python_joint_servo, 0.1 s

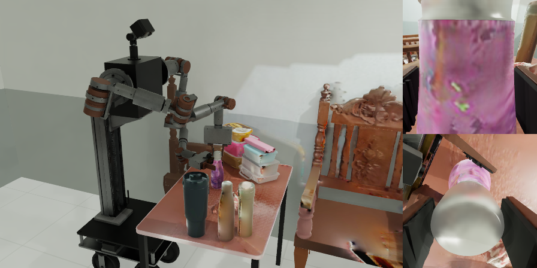R joints -19 96 22 -52 61 95 -36, 426 -5 204, 0 0 -100, 98 20 0, 44. L joints -85 -102 145 -65 116 52 -115, 425 -4 129, 93 -36 -2, -36 -93 0, 59. Camera 949 -1673 949, -32 88 -34, 94 35 0
right.servo_j([-0.331, 1.678, 0.391, -0.914, 1.063, 1.659, -0.626])
right.gripper.move(0.044)
left.servo_j([-1.476, -1.772, 2.532, -1.127, 2.032, 0.915, -2.014])
left.gripper.move(0.059)

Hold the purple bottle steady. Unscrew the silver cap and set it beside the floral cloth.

right.servo_j([-0.313, 1.673, 0.401, -0.932, 1.074, 1.681, -0.613])
right.gripper.move(0.039)
left.gripper.move(0.055)
